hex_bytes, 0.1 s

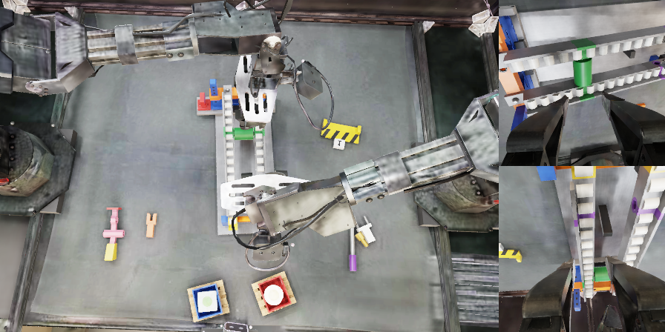R 33 668 179, -2 90 44, -100 -1 -3, 31. L -1 638 294, -13 98 -15, 5 -14 -99, 35. Camera 784, 1 96 29, 100 -1 0

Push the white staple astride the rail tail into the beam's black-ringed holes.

800800800800800800947800800800800800800856
